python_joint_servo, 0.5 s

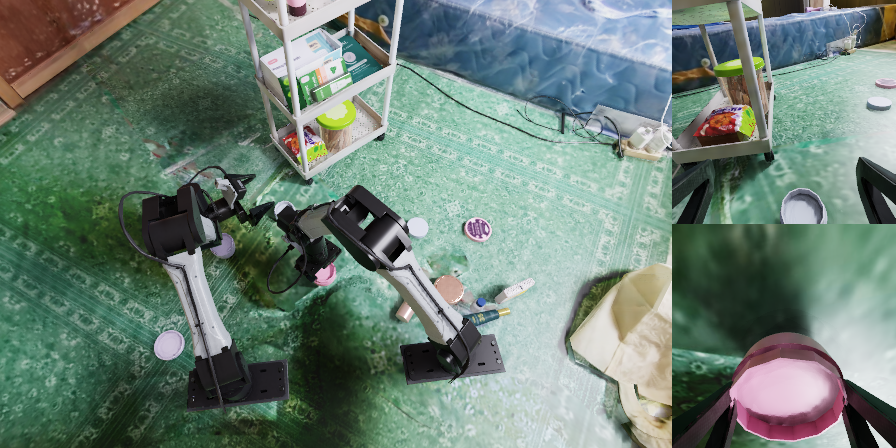R joints 42 142 86 -39 0 0, 292 34 57, -6 -6 -100, 67 -74 0, 71. L joints 13 147 69 59 73 24, 491 176 180, 48 -87 -10, -87 -47 -11, 98. Camera -114 14 1070, 47 -3 -88, -11 -99 -2
right.servo_j([0.731, 2.472, 1.496, -0.680, -0.005, 0.002])
right.gripper.move(0.071)
left.servo_j([0.218, 2.563, 1.202, 1.031, 1.271, 0.427])
left.gripper.move(0.098)

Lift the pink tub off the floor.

right.servo_j([0.662, 2.267, 1.499, -0.813, -0.056, 0.004])
right.gripper.move(0.030)
left.servo_j([0.142, 2.549, 1.187, 1.020, 1.279, 0.423])
